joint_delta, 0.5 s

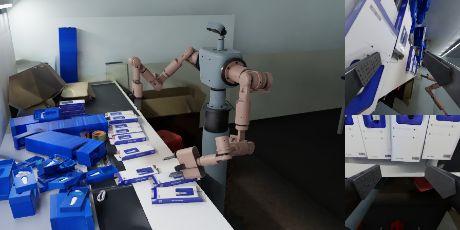R joints -52 65 90 -103 31 138 9, 434 -419 138, 3 0 -100, -1 -100 0, 82. L joints -95 -81 60 -100 -69 88 -20, 480 406 79, 58 -70 -41, 25 -32 91, 81. Camera 944 1739 874, -32 -88 -34, -94 34 0

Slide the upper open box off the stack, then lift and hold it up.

L509502496491495509496501
